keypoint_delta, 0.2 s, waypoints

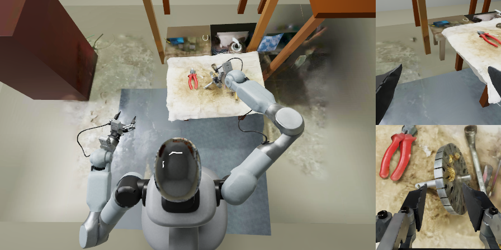R 172 1109 712, -20 81 55, 94 0 34, 41. L -358 1053 437, 27 28 92, 96 2 -29, 92. Camera 1269, -1 94 33, 100 1 0

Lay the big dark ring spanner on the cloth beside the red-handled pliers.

R543507503501502497492501498
